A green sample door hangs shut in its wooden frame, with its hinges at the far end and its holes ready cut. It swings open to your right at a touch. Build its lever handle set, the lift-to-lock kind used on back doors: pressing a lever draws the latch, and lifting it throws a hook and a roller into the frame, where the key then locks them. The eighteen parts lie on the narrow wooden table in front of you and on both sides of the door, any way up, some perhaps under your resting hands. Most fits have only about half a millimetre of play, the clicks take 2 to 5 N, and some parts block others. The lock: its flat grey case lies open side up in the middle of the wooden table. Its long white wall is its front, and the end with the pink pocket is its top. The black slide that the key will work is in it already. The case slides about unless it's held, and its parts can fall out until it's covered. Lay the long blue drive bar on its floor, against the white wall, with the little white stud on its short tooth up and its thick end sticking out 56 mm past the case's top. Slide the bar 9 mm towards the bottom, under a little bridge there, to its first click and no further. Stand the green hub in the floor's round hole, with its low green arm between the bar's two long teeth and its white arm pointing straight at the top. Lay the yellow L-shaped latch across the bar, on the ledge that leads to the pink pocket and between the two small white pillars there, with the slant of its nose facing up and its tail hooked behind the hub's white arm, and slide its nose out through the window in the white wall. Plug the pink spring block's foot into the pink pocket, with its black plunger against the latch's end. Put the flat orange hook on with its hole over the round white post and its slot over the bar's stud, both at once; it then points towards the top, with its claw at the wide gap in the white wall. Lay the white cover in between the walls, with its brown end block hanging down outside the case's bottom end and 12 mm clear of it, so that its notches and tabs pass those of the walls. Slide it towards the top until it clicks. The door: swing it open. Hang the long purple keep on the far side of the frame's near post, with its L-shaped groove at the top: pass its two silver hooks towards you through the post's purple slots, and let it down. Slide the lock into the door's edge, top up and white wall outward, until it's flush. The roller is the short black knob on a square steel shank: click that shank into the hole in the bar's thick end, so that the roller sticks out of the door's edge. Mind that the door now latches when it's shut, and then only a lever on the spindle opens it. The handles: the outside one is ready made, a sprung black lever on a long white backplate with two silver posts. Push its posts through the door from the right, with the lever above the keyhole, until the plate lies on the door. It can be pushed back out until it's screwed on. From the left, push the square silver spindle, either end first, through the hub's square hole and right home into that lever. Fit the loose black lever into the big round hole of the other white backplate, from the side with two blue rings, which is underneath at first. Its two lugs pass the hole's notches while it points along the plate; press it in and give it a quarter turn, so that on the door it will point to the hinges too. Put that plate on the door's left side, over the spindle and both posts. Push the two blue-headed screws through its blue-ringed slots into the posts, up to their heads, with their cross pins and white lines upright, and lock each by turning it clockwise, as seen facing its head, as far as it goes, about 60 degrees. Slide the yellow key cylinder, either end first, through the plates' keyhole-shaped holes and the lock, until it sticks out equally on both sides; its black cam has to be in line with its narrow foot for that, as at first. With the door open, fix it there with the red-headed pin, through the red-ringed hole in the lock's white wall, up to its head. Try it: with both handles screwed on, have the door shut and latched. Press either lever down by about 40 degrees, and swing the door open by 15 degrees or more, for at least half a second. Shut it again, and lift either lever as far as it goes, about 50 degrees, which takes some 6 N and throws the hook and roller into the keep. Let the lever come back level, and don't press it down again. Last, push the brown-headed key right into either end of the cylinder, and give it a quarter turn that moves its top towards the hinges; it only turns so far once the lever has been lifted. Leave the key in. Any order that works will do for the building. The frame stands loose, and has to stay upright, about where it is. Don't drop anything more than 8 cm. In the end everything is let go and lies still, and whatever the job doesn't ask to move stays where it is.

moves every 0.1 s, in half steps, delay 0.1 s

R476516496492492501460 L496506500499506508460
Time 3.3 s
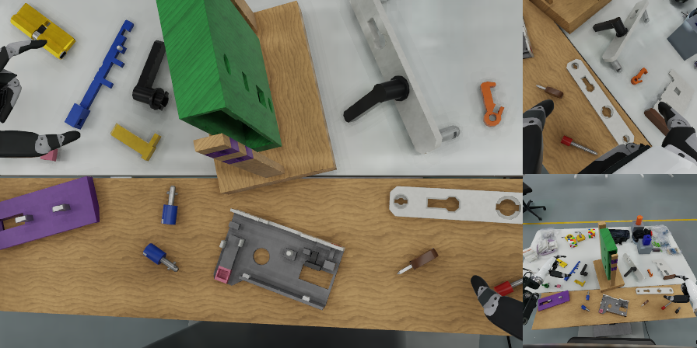C577 R528671250464573558564474573105e541635138 L398677296574556536472477593105e361649186

R449532493486486501460 L494512499495514516460
R449528495488486499463e476522506 L494512501496514518463
R451528496488486499479e467528507 L492512501496514518478
R441534493484486503494 L492514501496516520494
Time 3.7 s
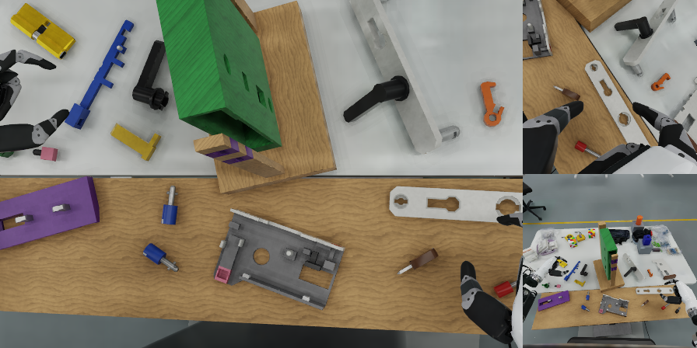C577 R518677248458579546555482582041e538637140 L397680296570566527484478596041e358647189

R447530495486486503500 L492512501496514518500
R449528497488486501500e467526513 L494512501495514516500
R445534495484484499500e455532514 L492514501496516518500
R443530495486488503500 L492512501496516518500
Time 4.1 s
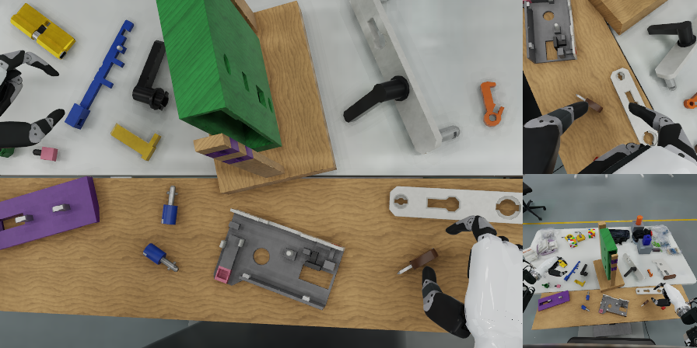C577 R506685246454583531545492589041e534642143 L396683296563576517498479598041e354644193

R445528497488488503500 L494512501496516518500
R443534495484484501500 L494514501496516520500
R449530497486486501500e466524523 L492512501496514518500
R450528501488486501500e460524522 L492512501496514518500
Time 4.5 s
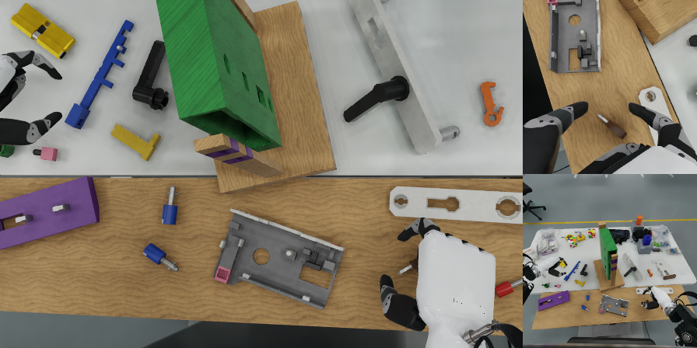C577 R496692244451585517535502594041e529646147 L395686295553584508511483598041e351641198

R439536495486486503500 L492514501496516520500
R450530499490488501500 L494512501495514516500
R460540504494494501500 L492512501496514518500
R460552504 L490516501494518523500
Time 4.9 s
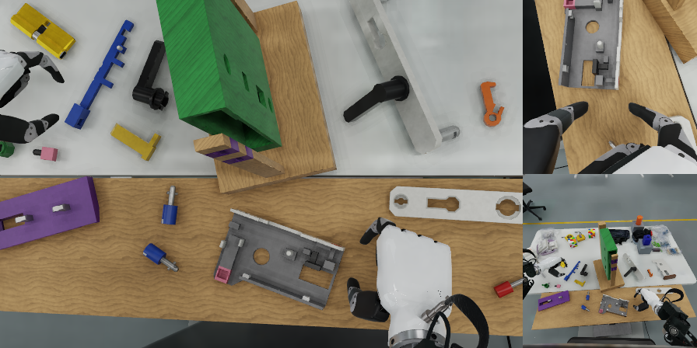C577 R485699243449586506528510596041e523650151 L393689295541591500524489597041e349638203

R470540503 L494510503495514516500
R488516503 L492510503496514518500
R498502502 L490518499494520525500
L490522501494522527500
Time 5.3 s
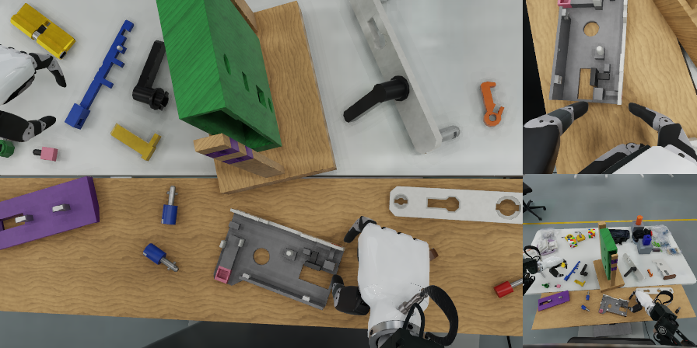C577 R482705244449586506528510596041e521651153 L392693294526596492537498593041e348634209

L490524501494522527500e494466543
Re511500507 L494528499495514516500e495472533
Re511500507 L494526501499506508500
R504500504 L498526498
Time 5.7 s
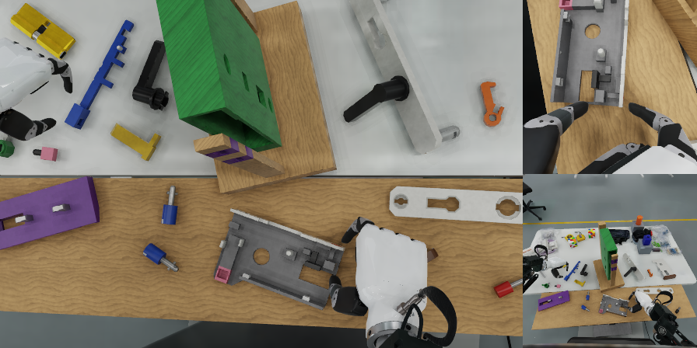C577 R481705243448585505527510596041e522651153 L390699294512598487546506589041e348630215

L502520498500502502500
L500516498e499490510
L500514498498502502500e497486512
L494512501
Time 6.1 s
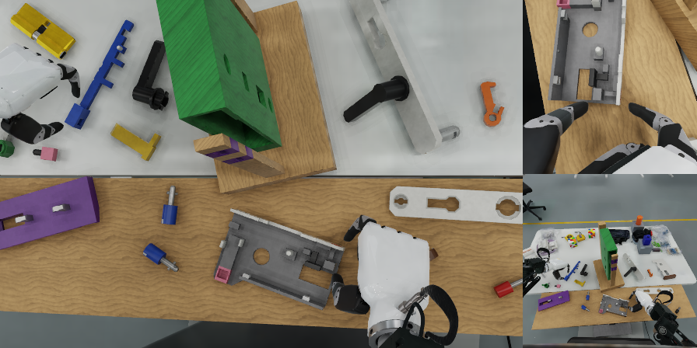C577 R481704244448586506528510596041e522651153 L391703293511598486547507588041e349630216

L498510500
L502512500
L500512498500500502500
L500506498
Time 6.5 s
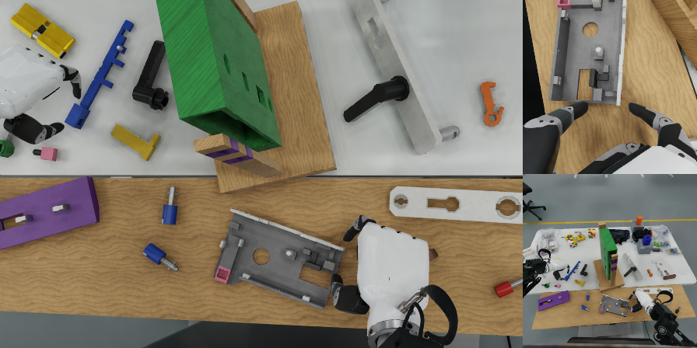C577 R481704244449586506528510596041e522651153 L390705293510599486547507588041e349629217

Le497492506
Le497490506
hold
hold
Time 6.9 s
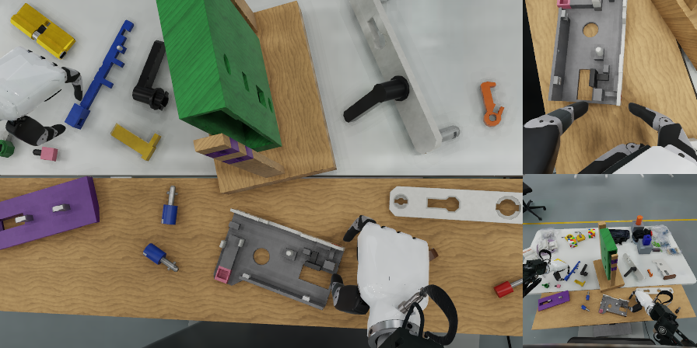C577 R481705244449586506528510596041e522651153 L390705293510599486547508588041e349629217

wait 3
L502508498
L502512498
L500516496
L499516494
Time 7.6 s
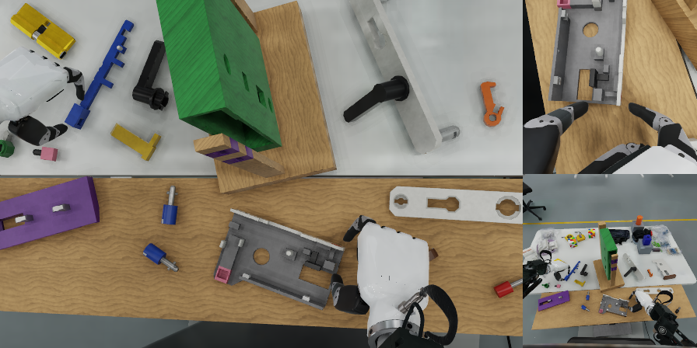C577 R481705244449586506528510596041e522651153 L391707293510599487547507588041e349629217

L501516494
L502514496
L500510496
L500506496e498494504
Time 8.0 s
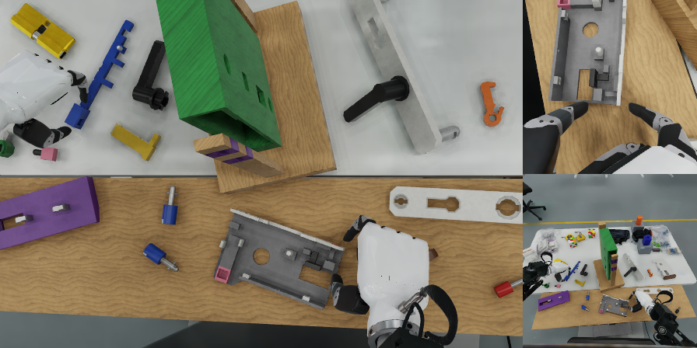C577 R481705244449586506528510596041e522651153 L391709293510599487547507588041e350630217

L500502498e497492506
hold
hold
hold
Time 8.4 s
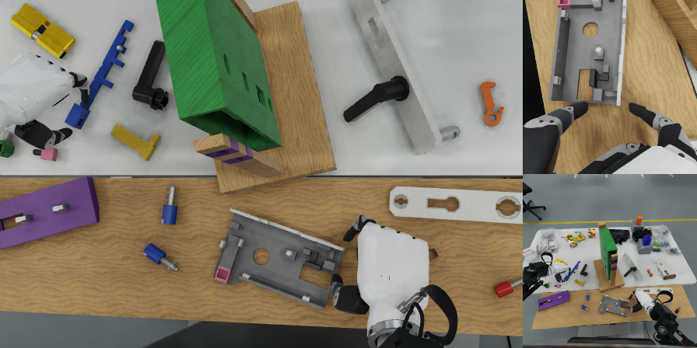C577 R481705244449586506528510596041e522651153 L391709292510599487547507588041e350629218

L498502498
L500504498
L500504500
L500504500
L502504500
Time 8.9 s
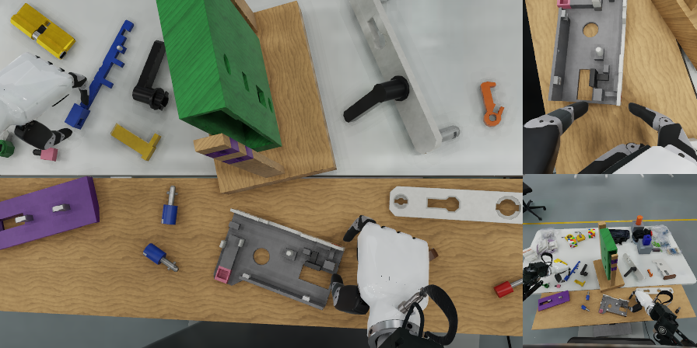C577 R481705244449586506528510596041e522651153 L391710292510599487547507588041e350629218

hold
L502502500
L502504500
L502504500
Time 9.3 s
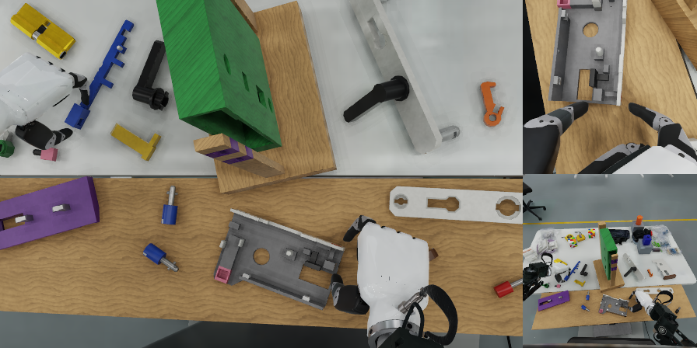C577 R481705244449586506528510596041e522651153 L391710292510599487547507588041e350630218

hold
L502504498
L500500500
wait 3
L500502498500500500489
L500502496500502500489
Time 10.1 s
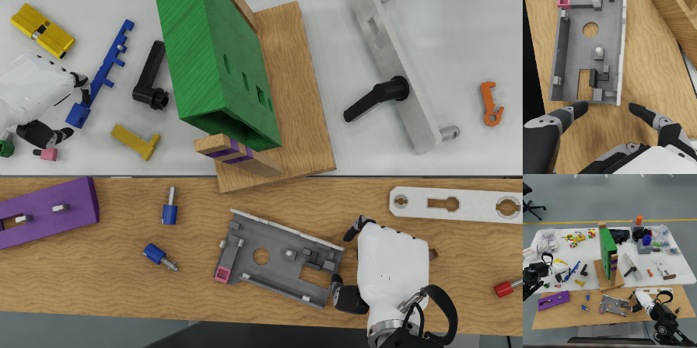C577 R481705244449586506528510596041e522651153 L391710292510599487547507588036e350630218

L500502496500502500468
L500500498500500500472
L500500500500500500475
L500500500500500500475
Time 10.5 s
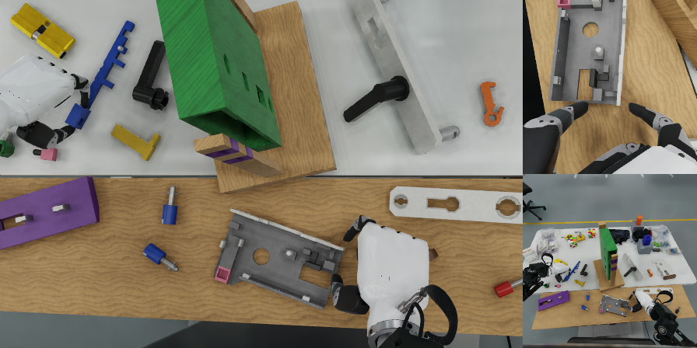C577 R481705244449586506528510596041e522651154 L391711292510599486548507588031e350630218

L500500500500500500475
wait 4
R494508499
R490516499
R488516501
R494508501
R494504501
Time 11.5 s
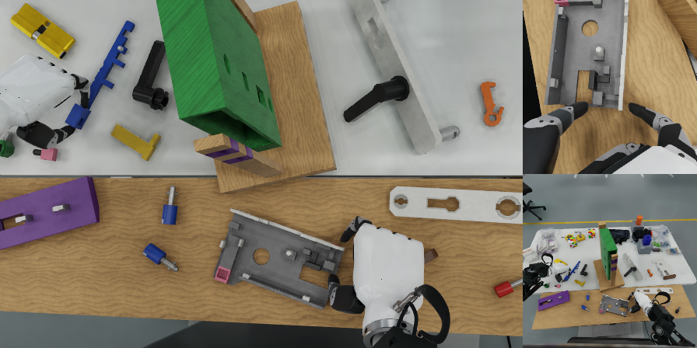C577 R480707244449586506528510596041e522651154 L391711292510599486548507588031e350630218

R492508501
R492510501e507502511
R492508501e509502511
R500508502
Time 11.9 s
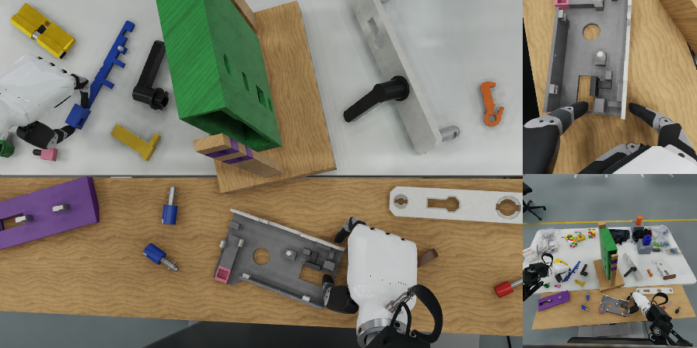C577 R478709244448585506528510596041e522651155 L391711292510599486548507588031e350630218

R498506500
R498502502
R496500502
hold
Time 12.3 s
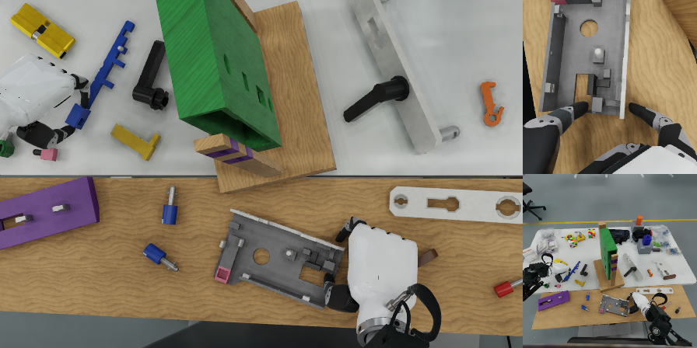C577 R478710244449586506528510596041e522651155 L391711292510599486548507588031e350630218

hold
R498500500
hold
R500504500
R500504500
hold
R500502500
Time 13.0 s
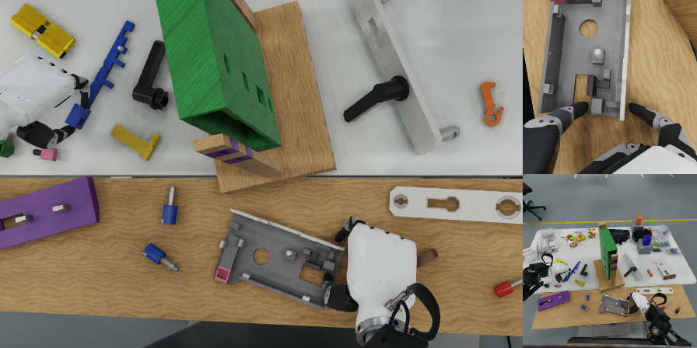C577 R478710244449586506528510596041e522651156 L391711292510599486548507588031e350630218

hold
R500504500
Re509500509
R500504500e509500509
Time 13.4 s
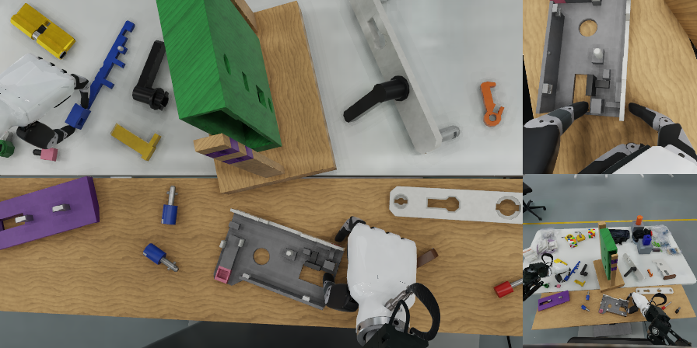C577 R477711243448585506527511596041e522651156 L391711292510599486548507588031e350630218

R506504501
R504504500
R500500500
hold
R500498500
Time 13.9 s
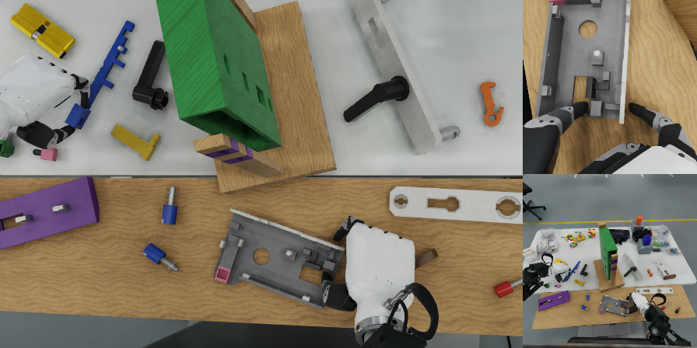C577 R478711244448585506528510596041e523651156 L391711292510599486548507588031e350630218

hold
R502490498500500500489
R502484498500498500489
R504490498500498500467
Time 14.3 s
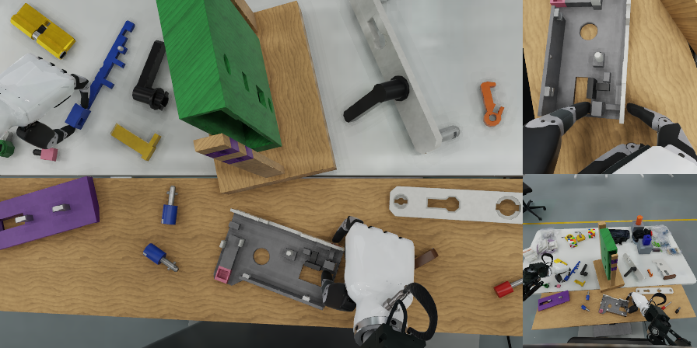C577 R477709244448586505527510596032e523651156 L391711292510599486548507588031e350630218

R504496500500500500471
R502500498500502500473
R502500498500500500473
R500498500500500500473
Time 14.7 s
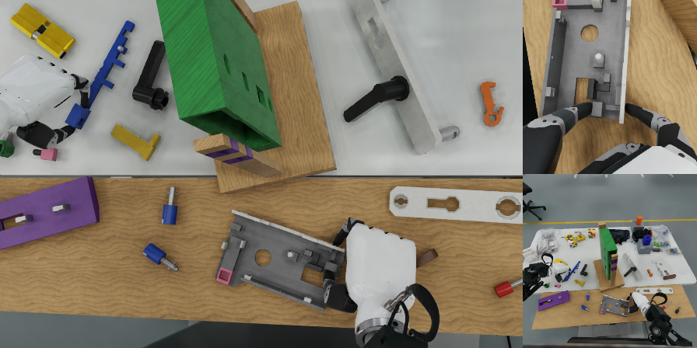C577 R478709243449586505527510596032e524651156 L391711292510599486548507588031e350630218

hold
hold
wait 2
R503500508500486500490 L502470496
R503500516500472500490 L503442492500502498490
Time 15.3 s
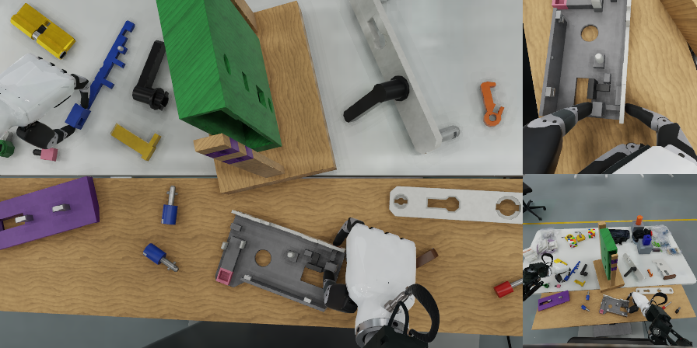C577 R477709243447585503523511597032e525651157 L391709291510599486548508587031e349629217

R511502515500480498490 L502454498
R511502515500484498490 L514476477502506498490
R507502513500478498490 L528480449502512496490
R512500517502478498490 L531478443501514494490
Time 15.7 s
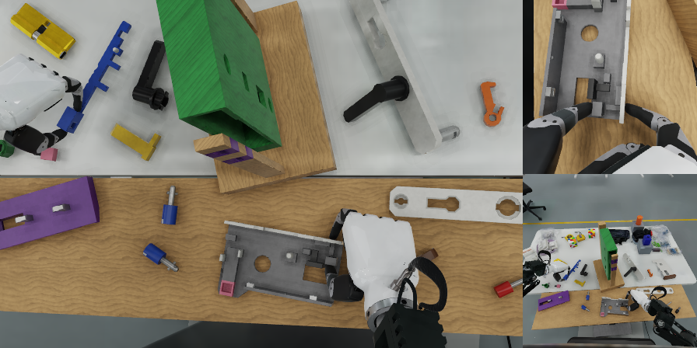C577 R478709246448585494507511599032e530650163 L394701286511598486553506585031e344625214

R512500517502478498490 L529482443503514494490
R511502515500478498490 L533484439503516494490
R509500515500478498490 L532486437501516494490
R510500517502478498490 L533486439501514494490
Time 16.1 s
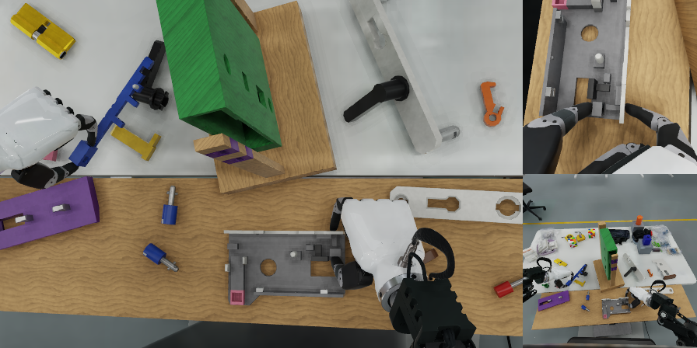C577 R478709248449585486491511599032e535648170 L401697273514598487562502579031e339623208

R510502517502476498490 L532488437502514496490
R510502517500476498490 L534488435502516496490
R510500519500478498490 L534488437501516494490
R510500519502478498490 L535488439501516494490
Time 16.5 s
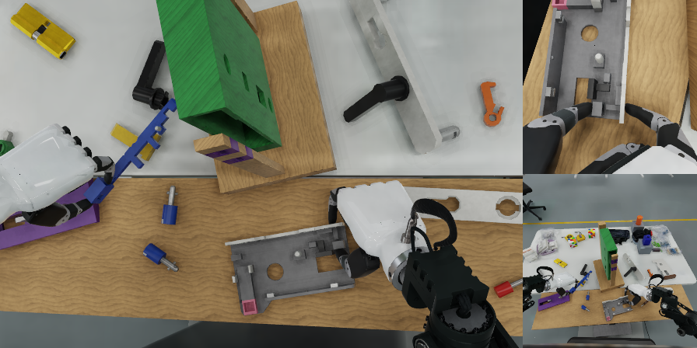C577 R479709251452585477473511596032e539646178 L408695261516598487570498571031e336621203

R512500517502478498490 L537488438502516496490
R512500519500478498490 L541490440502516498490
R510500519500478498490 L545492442502516498490
R510498521502478498490 L547492441500516498490
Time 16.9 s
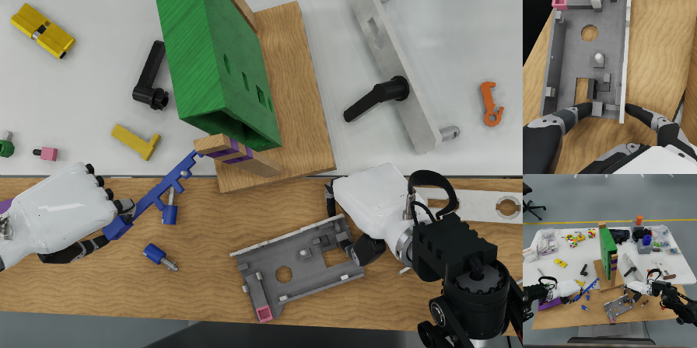C577 R479709253457585469457511590032e541643186 L416692248517598487578495563031e336621201

R509498515502488498490 L553496447498516502490
R509498511 L558500455501516506490
R504502502 L563498460501518506490
R504502500 L563502468499516508490e534528543
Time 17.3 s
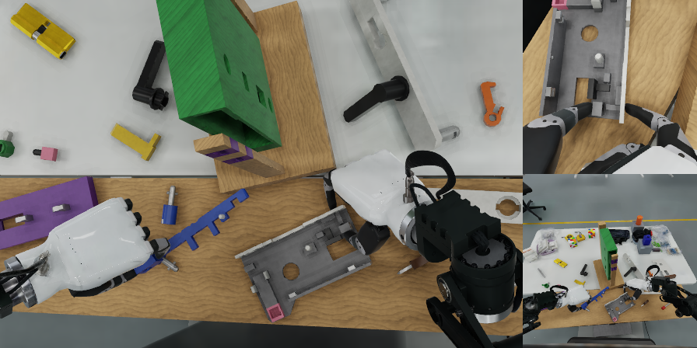C577 R480709255459585468453510588032e542641190 L427693238511598484585500553031e339625204

L558504479501512508490e539526551
L551504483501512508490
L541504486501510506490
L531502491500506504490
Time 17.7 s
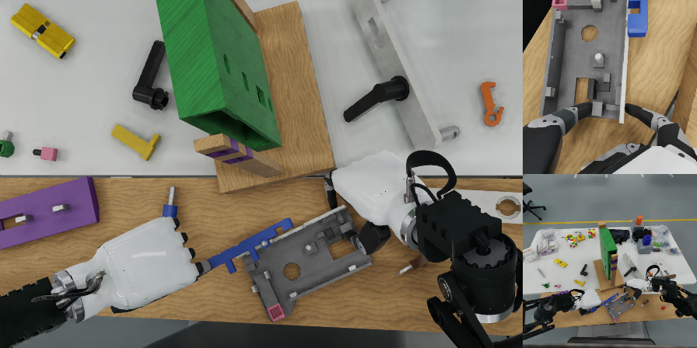C577 R480709255459586468453510588032e542641190 L437694234503599483589505546031e346631211

L518510494
L512514497500502502490e510494525
L506516497e507488528
L504512502
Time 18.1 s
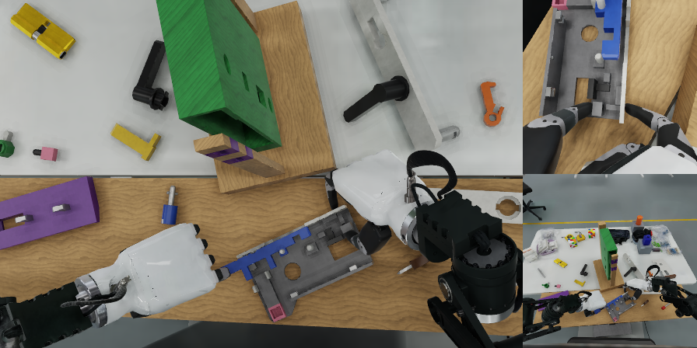C577 R480709255459586468453510588032e542641190 L440697233501599483589506544031e350632214

L502512500
L504510500
L504510498500502500490
L504510498e506492518
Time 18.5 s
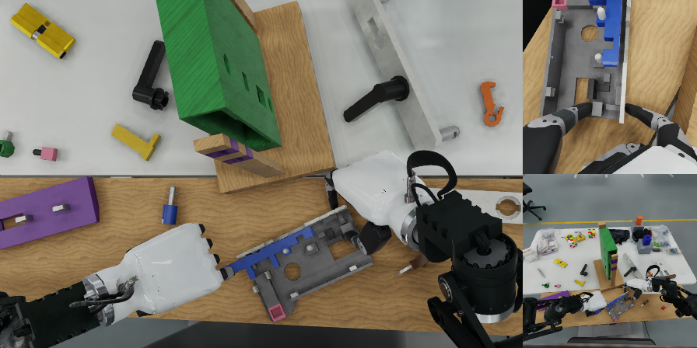C577 R480709255459586468453510588032e542641190 L440699233501599484590507544031e351632216

L502506498e506490518
hold
hold
hold
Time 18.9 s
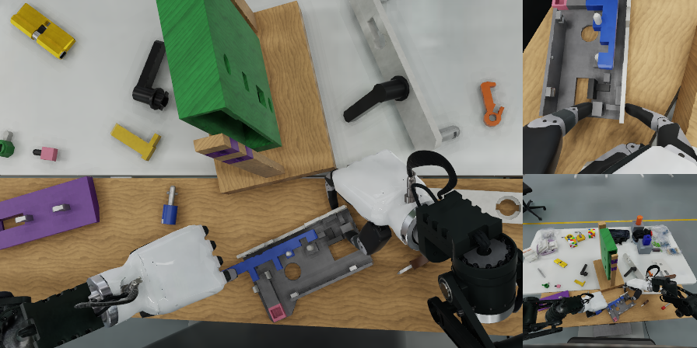C577 R480709255459586468453510588032e542641190 L441700232501599484590506544031e351631217

hold
L500506502
L502512502
L502512500
L502512498498500502490
L502514498e507496513
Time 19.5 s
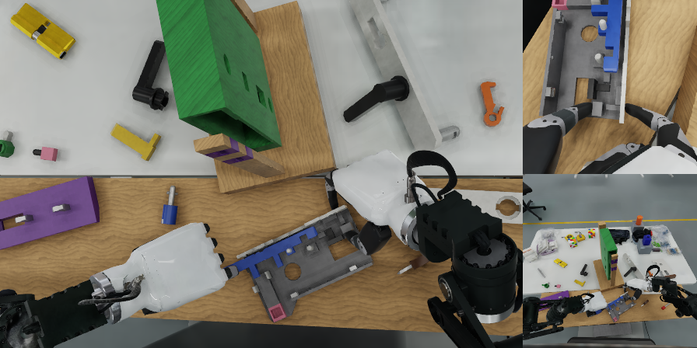C577 R480709255459586468453510588032e542641190 L441702233500599483590507544031e352631218

L502512500e505494516
L502510504
L502512502
L502510500
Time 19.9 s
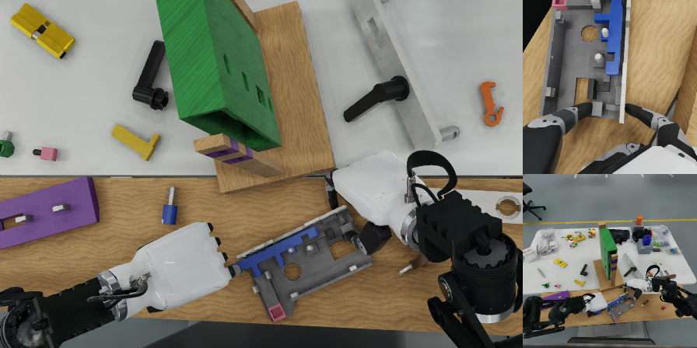C577 R480709255459586468453510588032e542641190 L441704233500599483589508544031e353631219

L500506502498498500490
L500504504
L501502506e506490518
L501502506500500502490e508490519
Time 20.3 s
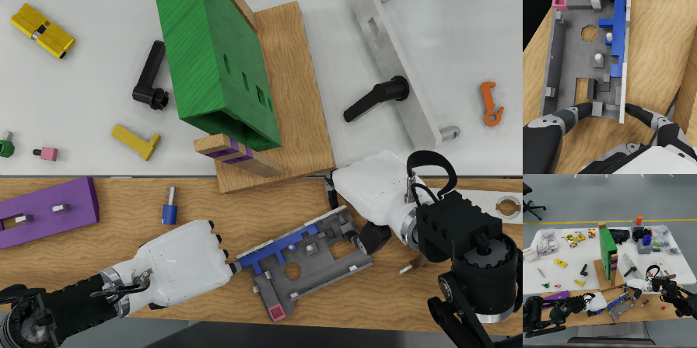C577 R480709255459586468453510588032e542641190 L441706234500598482589508545031e354631220

L499504508
L501506506
L498506504
L498506504500500502490
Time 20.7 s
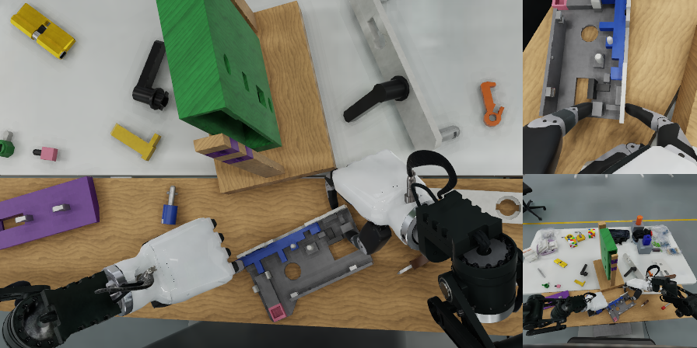C577 R480709255459586468453510588032e542641190 L441706234499598482589509545031e355630222

L498508504
L498508504
L498506504
L498506504500500502490
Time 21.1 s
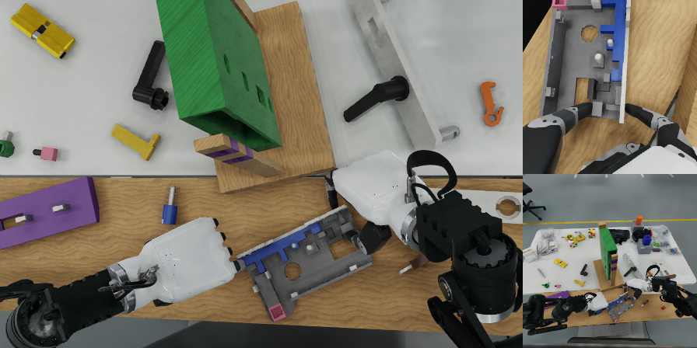C577 R480709255459586468453510588032e542641190 L441707234499598482589509544031e355631222

L496508502
L496510502
L494508501e505496510
L500500500500500500490
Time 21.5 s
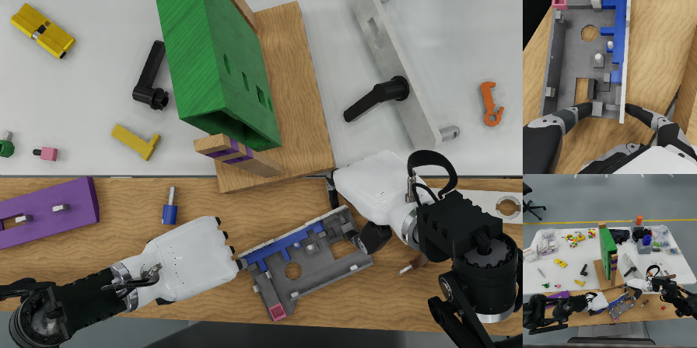C577 R481709255460586468453511588032e542641190 L442708235499598482589509544031e356631222

L500500500
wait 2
L502500500
L504500500
L504500502
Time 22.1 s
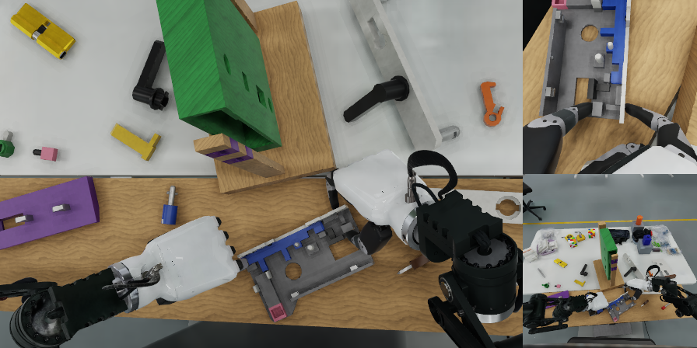C577 R481709255460586468453511588032e542641190 L442708235499598482589509544031e356630223

L506500501
L506500501
L506500501
L506500501
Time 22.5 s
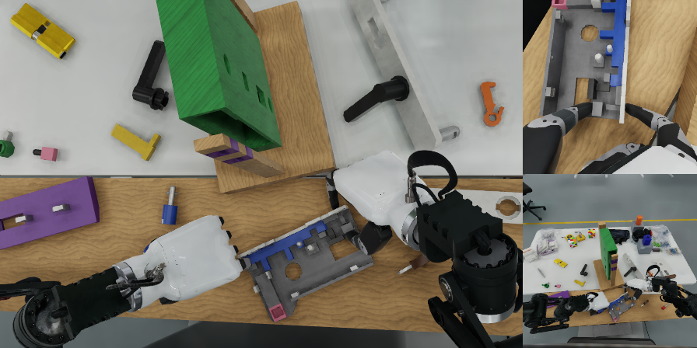C577 R481709255460586468453511588032e542641190 L443708235499598482589509544031e357631224

L508500501
L506500499
hold
hold
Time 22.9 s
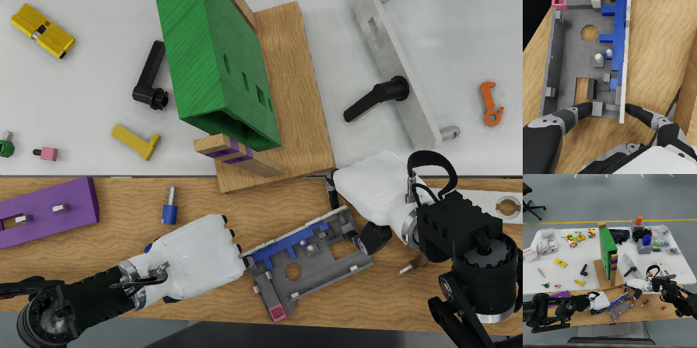C577 R481709255460586468453511588032e542641190 L444708235499598482589509544031e358631224

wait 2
L500500500
R500500500500500500519 L500500500500500500517
R500500500500500500519 L500500500500500500517
R500500500500500500514 L500500500500500500512
R504502502500500498505
R504504502
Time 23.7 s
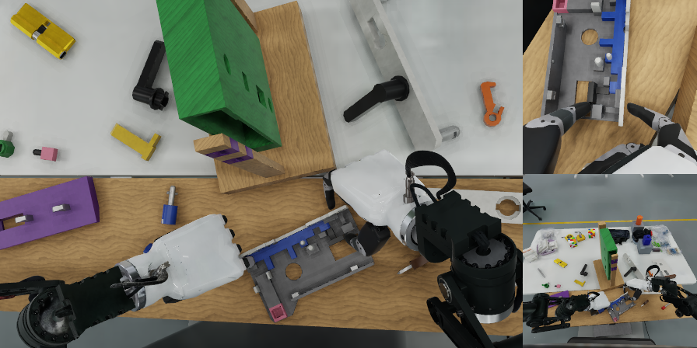C577 R480708255459585468452510587038e542641190 L444708235499598482589509544035e358631224

R504504502
R504502500
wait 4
R500498500 L500498500
R500494500 L500494500
R500486500 L500486500
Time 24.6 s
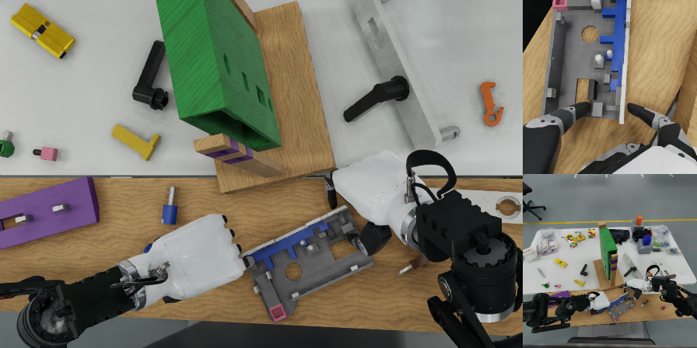C577 R480709255460586467452511587038e542641190 L444708235499598482589509544035e357631224

R500482502 L500482502
R500464500 L493460509
R500448500 L485438511
R500466500 L464456525506498499495
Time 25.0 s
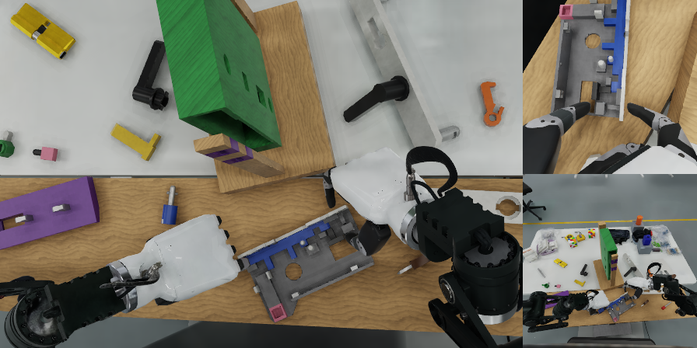C577 R480701255460586468453511587038e543640190 L442700236498598481589510544035e354627224

R502492498 L445484533508498499495
L437496534508496501500
L437498532506496501500
L436500530506498501500
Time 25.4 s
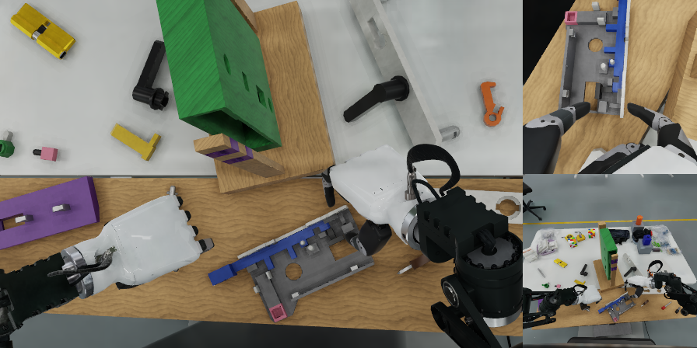C577 R481700255460586468453511587038e544640189 L431697242499599486588507547035e346620222

L435502534506498503500
L435502532506496501500
L433500534506496501500
L433500532506498503500
